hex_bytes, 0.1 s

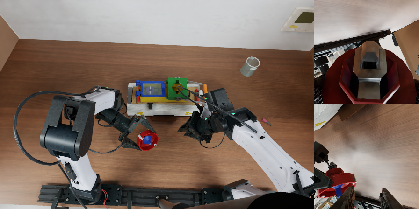R 118 701 248, -57 81 11, 71 55 -44, 25. L -25 734 225, 81 40 -44, 58 -45 67, 79. Camera 836, 2 89 45, 100 -2 0

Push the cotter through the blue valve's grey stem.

88A85D7C17D585E8CEB5980080080080080080093F
